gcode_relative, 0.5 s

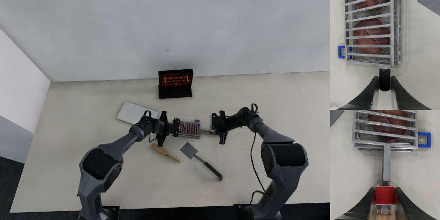R 371 -197 36, 8 42 -90, 99 -15 2, 20. L 373 28 52, 24 -31 -92, -95 14 -30, 12. Camera 33 26 915, 46 1 -89, -1 -100 -2

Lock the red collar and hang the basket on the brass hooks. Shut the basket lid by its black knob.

T1 G91 G1 X1.2 Y2.1 Z1.0 A0.0 B0.0 C0.0 S0.0
T2 G91 G1 X-3.3 Y0.3 Z-21.5 A-0.3 B-0.1 C-0.2 S0.0
